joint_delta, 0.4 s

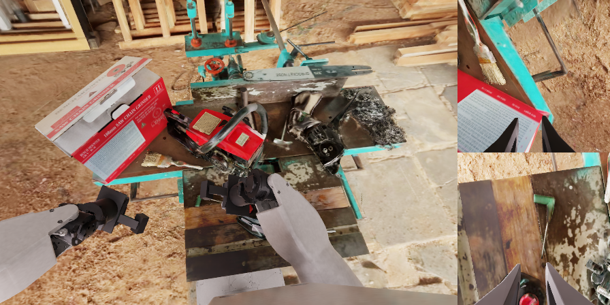R joints 10 -6 27 119 71 -40 86, 362 41 134, 16 42 -89, 98 -19 9, 23. L joints 39 85 -82 -127 -29 24 35, 390 327 154, 46 -9 -88, -76 48 -44, 21. Torso joints -38. Base. Head -8 61. Camera 168 54 788, 47 -6 -88, -13 -99 0

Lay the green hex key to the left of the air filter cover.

R504509490502505507500501 L500500500500500500500501 B500500500 E500501
